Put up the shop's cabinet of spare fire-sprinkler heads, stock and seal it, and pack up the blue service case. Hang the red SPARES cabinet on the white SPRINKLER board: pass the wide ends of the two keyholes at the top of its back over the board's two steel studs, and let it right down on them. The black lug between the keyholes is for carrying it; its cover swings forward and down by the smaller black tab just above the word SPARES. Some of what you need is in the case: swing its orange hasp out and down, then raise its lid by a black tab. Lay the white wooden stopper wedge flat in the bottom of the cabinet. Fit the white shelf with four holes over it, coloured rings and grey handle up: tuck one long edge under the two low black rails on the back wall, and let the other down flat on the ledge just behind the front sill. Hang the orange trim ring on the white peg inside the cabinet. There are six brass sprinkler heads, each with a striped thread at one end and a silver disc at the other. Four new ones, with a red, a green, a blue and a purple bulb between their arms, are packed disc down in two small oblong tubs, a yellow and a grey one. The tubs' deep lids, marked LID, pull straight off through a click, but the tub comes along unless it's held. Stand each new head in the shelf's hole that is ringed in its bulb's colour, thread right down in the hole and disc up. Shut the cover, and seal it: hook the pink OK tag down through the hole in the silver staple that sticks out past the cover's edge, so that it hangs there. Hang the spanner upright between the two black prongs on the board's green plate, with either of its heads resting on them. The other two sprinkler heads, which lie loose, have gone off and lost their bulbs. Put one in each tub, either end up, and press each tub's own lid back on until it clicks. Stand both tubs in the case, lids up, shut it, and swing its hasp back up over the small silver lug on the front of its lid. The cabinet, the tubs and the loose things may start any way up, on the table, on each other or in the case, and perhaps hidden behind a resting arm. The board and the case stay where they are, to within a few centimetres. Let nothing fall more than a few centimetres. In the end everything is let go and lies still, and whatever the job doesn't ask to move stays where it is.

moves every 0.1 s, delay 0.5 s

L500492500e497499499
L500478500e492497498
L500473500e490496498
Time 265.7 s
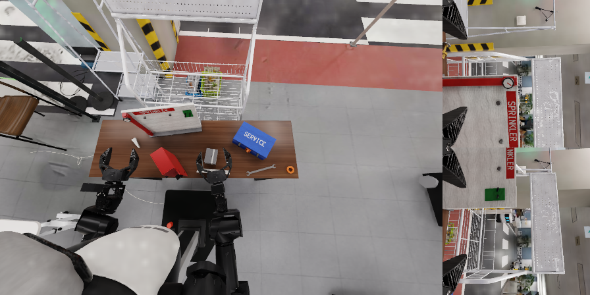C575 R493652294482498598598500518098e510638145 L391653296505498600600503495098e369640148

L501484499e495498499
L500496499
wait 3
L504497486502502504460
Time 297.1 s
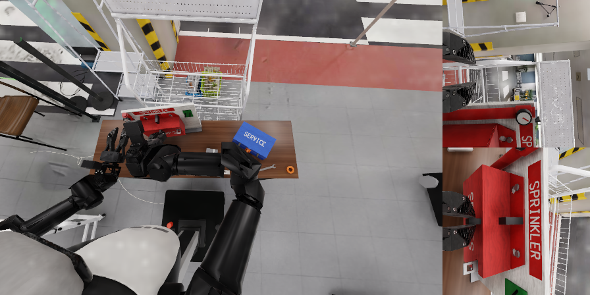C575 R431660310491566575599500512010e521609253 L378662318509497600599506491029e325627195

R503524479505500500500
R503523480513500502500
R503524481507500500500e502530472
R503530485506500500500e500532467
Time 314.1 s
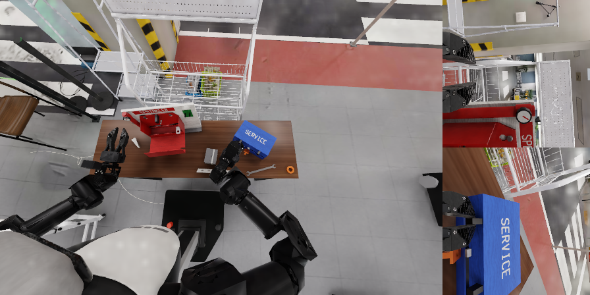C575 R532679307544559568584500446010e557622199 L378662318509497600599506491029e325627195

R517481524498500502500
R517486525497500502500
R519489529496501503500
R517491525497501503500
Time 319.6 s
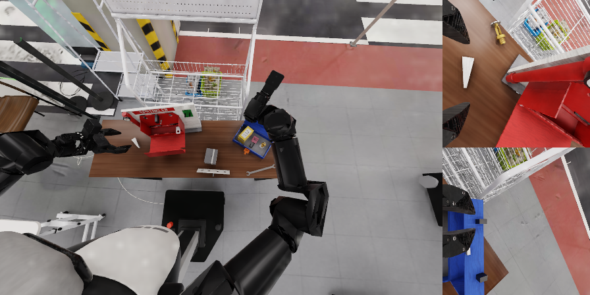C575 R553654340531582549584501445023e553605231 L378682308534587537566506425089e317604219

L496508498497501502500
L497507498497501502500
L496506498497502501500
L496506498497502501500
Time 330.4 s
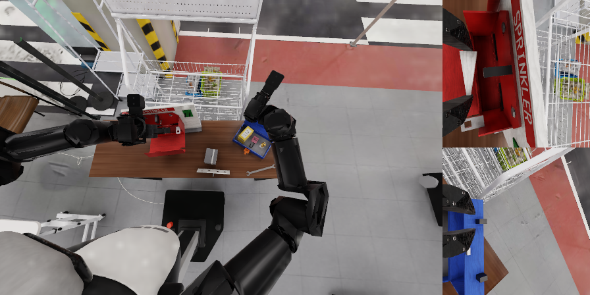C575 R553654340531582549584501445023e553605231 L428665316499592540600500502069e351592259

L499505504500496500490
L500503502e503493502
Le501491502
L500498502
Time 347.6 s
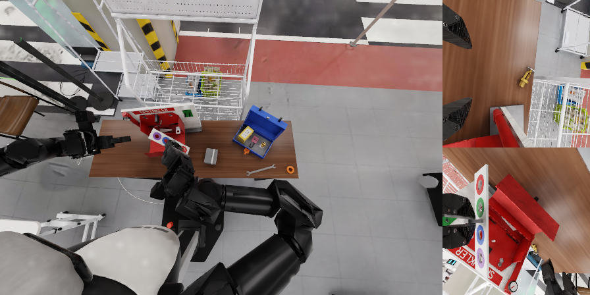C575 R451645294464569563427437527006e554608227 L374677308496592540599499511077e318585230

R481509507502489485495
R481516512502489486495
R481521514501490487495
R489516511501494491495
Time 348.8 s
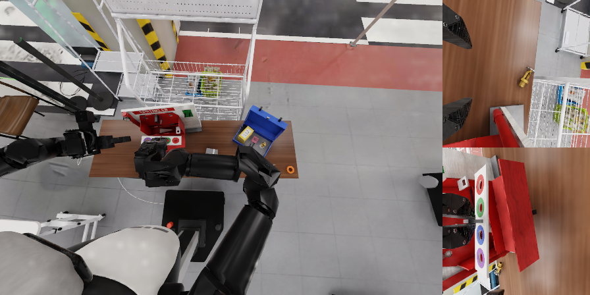C575 R432660303479580556402480493006e531606250 L374677308496592540599499511077e318585230

R498506504500499499495
R498506505
R499503503
hold
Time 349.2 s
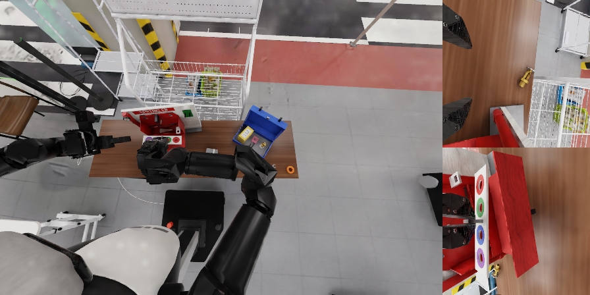C575 R432663305479580556402480493006e529606251 L374677308496592540599499511077e318585230

hold
hold
hold
R499500511499500501495
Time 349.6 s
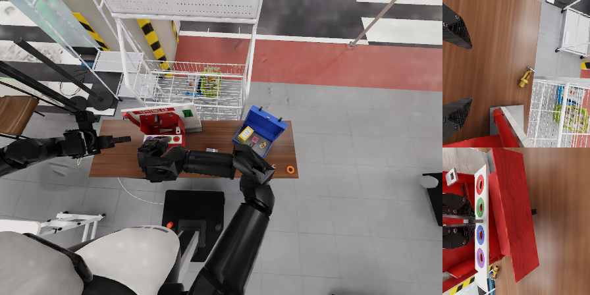C575 R431665307480580556402481492006e528606252 L374677308496592540599499511077e318585230

R499500521497500501495
R499499523497500495495
R498500518497499491495
R496501513498498489495
R499502511498498488495
R498503510498498491495
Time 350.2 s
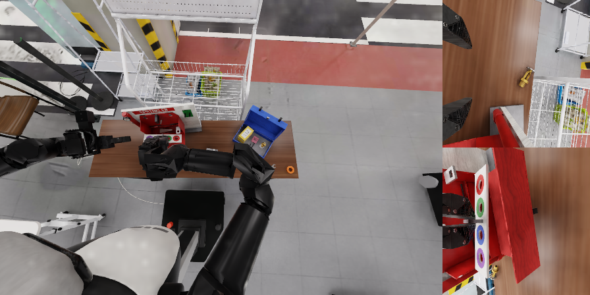C575 R431666310479582554402480492006e526604253 L374677308496592540599499511077e318585230

R499504512498499494495
R499506511498500497495
R498506512
R500506510
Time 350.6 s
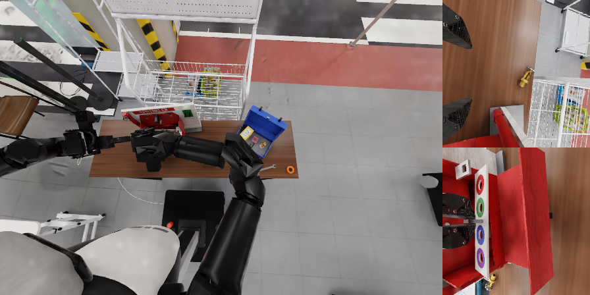C575 R429667315490586550401495490006e518600258 L374677308496592540599499511077e318585230

R500506508
R499506506501500500495
R499506505
R499507504502500500495
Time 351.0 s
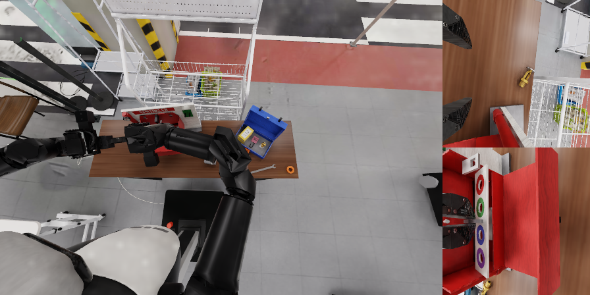C575 R429669320494588548401499489006e511598260 L374677308496592540599499511077e318585230

R500507504
R501505502506500501495
R500504499510500501495
R500505496511500502495
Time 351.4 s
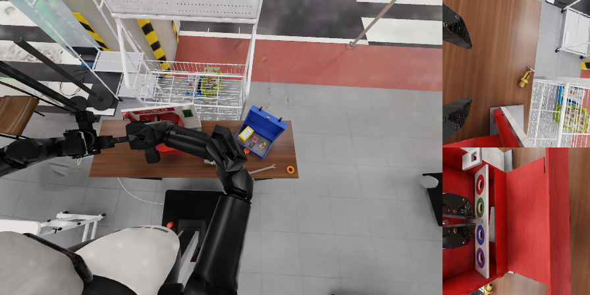C575 R428671323494587549401500489006e510598261 L374677308496592540599499511077e318585230

R501505495511500502495
R501505495510500502495
R501504495510500501495
R501504497506501501495
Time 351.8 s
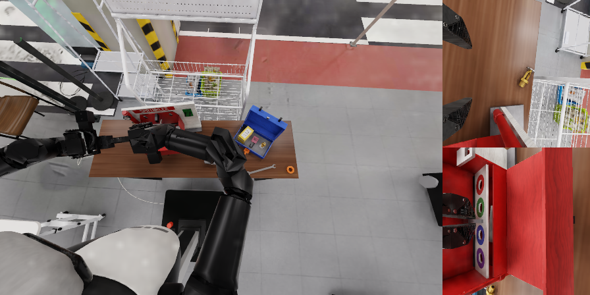C575 R428672325494582557401500488006e511601260 L374677308496592540599499511077e318585230

R501503498
R501502499499500500516
R501502499499500500516
R501501500500500500513
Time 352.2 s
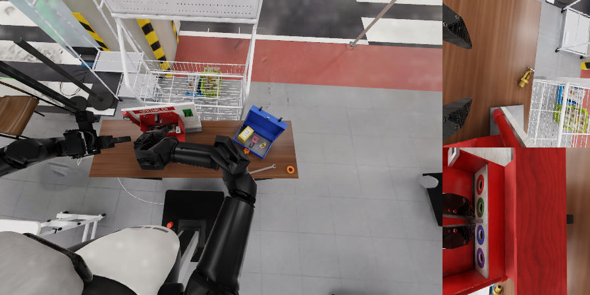C575 R428673324492571570401500488006e514605257 L374677308496592540599499511077e318585230

R501500501500500500506
hold
hold
hold
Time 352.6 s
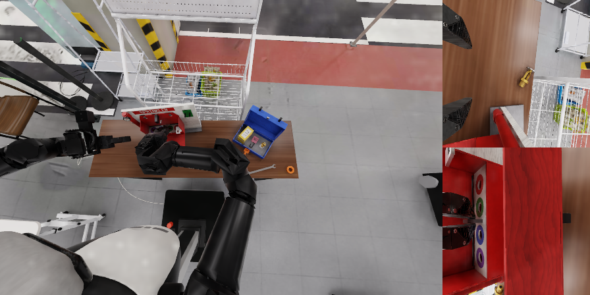C575 R428674323491570571401500488015e515607257 L374677308496592540599499511077e318585230

hold
R501490490
R502481480
R501475477
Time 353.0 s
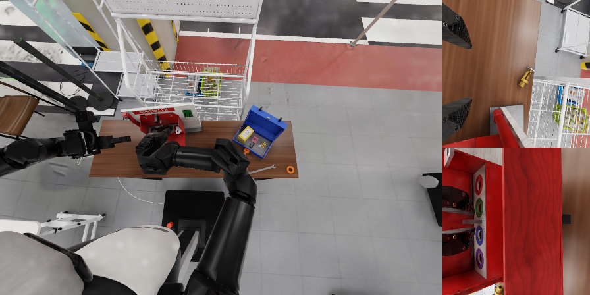C575 R428674323491570571401500488020e515607256 L374677308496592540599499511077e318585230

R501474477
R500484487
R498494497
hold
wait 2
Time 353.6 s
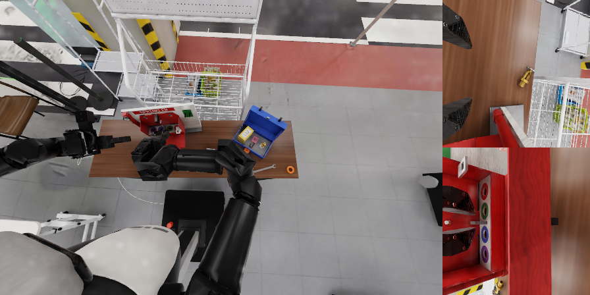C575 R430666314492570571401500489020e518605256 L374677308496592540599499511077e318585230

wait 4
R508491496495505505540
R517483493491509510540
R521479494490510512540
R521481492489509512540
R520480492490509512539
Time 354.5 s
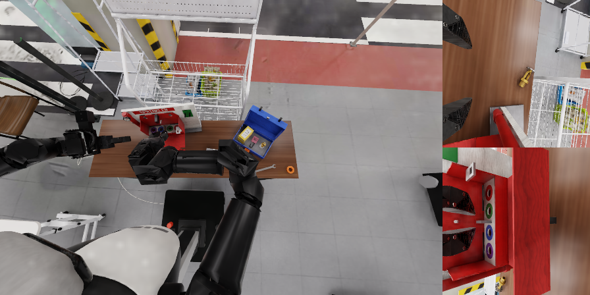C575 R430664314491570571401500488020e520604256 L374677308496592540599499511077e318585230

R519479492490510512527
R519480492489510512514
R520480493489510511505
R521481493490510511500
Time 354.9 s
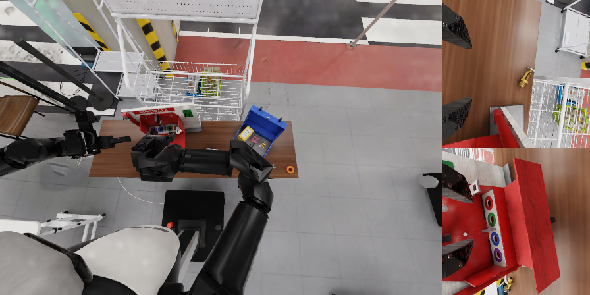C575 R438657310489579560401483504070e529603253 L374677308496592540599499511077e318585230

R520482493490510512500
R520485493490509512500
R520487493490509512500
R521491493489510511500
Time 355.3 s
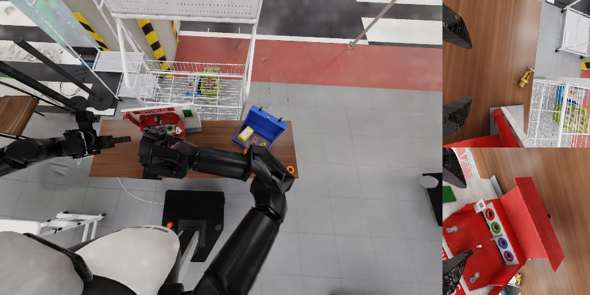C575 R446649307483586548407469522098e538601247 L374677308496592540599499511077e318585230

R521494493489510511500
R521498493490510512500
R521501493490511512500
R521506492489510511500
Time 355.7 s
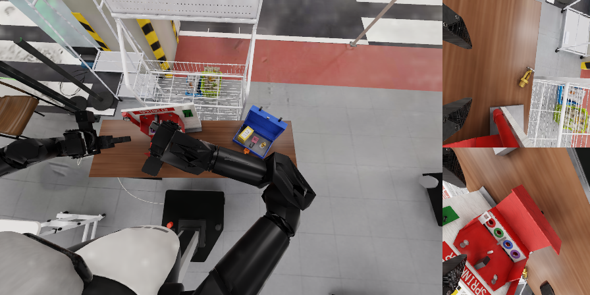C575 R454642303473589537418459540098e547599241 L374677308496592540599499511077e318585230

R521508492489510511500
R523513493489510511500
R523516493489510511500
R522520493489510511500
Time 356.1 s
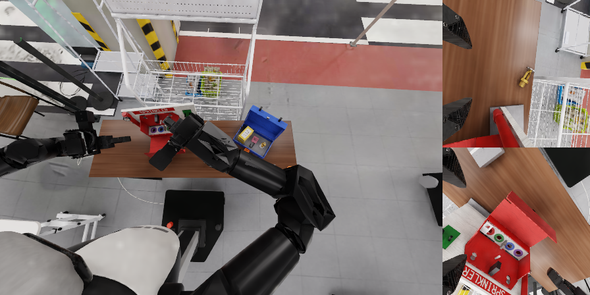C575 R462641300463589527434454559098e555598232 L374677308496592540599499511077e318585230

R522522493489510511500
R523527492488510511500
R523530492488511510500
R522532492489510510500
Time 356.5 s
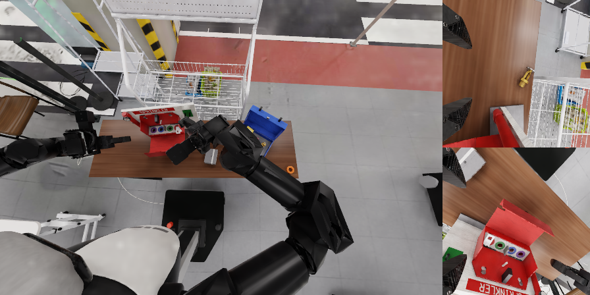C575 R470644297451585519451455575098e561597222 L374677308496592540599499511077e318585230

R520533491489509510500
R515526493492506506500
R514525494493506506500
R515528494491508509500
